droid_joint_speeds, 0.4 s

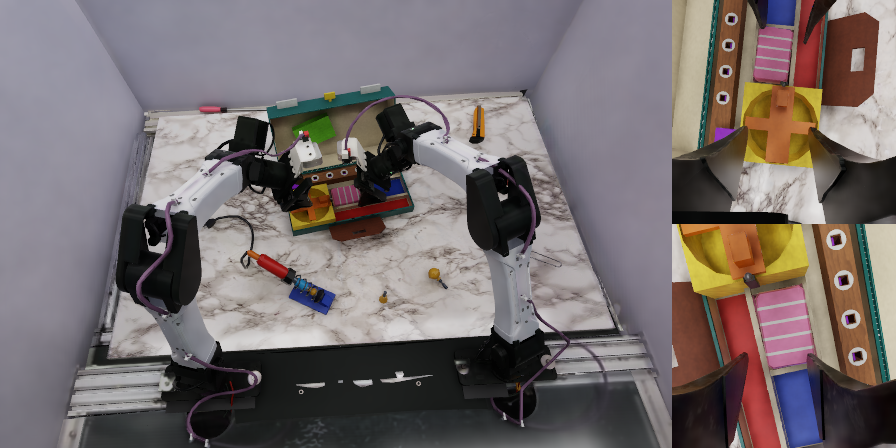R joints 22 128 100 -41 -40 -59, 423 -39 51, 1 70 -71, 100 -2 -1, 59. L joints -16 105 76 -27 43 45, 392 98 110, 20 -76 -62, -97 -26 0, 60. Camera -127 40 890, 48 -1 -88, -5 -100 -2

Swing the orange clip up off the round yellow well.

[0.01, -0.48, -0.93, 0.82, 0.34, 0.68, 1.00, -0.12, 0.22, 0.07, 0.14, -0.03, -0.02, 0.33]
